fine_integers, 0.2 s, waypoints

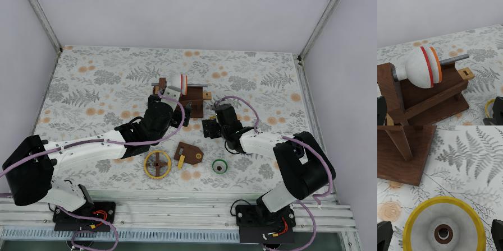R 342 -144 53, 67 19 -72, 26 -96 -1, 85. L 320 9 226, 89 -33 -32, -35 -94 0, 91. Camera -188 -18 956, 49 -2 -87, 1 -100 3
34233,-14371,5333,-27912,-3695,-11348,8545,31956,854,22584,23557,-4315,16977,9140

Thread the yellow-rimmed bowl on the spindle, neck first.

34223,-14456,5259,-27834,-3765,-11372,8300,31926,941,22536,23522,-4238,17016,9140
